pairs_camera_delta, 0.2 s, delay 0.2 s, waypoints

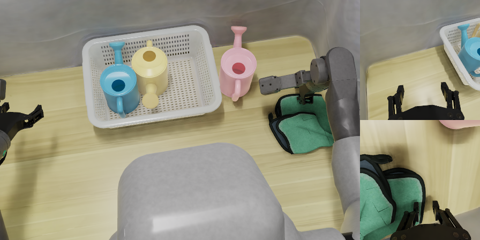R 333 -78 1251, -2 13 99, -14 -98 13, 26. L -371 -28 1056, 7 -49 87, 100 7 -4, 72. Camera 1151, 0 -40 -92

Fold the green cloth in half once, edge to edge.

R: position x=-3 y=+1 z=+10 rotation rx=-3.7 ry=-1.6 rz=-1.5 grip=-1
